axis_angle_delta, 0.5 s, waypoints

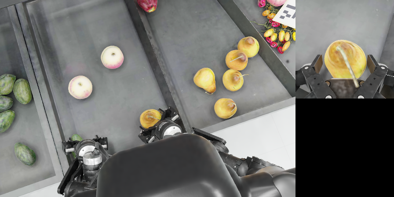R 285 -60 31, 52 30 -80, 50 -86 0, 87. L 270 186 25, 45 18 -88, 9 97 24, 87. Camera 85 -4 1309, 21 -5 -98, -22 -98 0

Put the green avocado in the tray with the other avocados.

right position: 0.2 -0.2 -0.5; rotation: -0.85 -0.41 0.33 0.3
left position: -1.7 0.0 0.0; rotation: 0.87 -0.50 -0.03 0.2
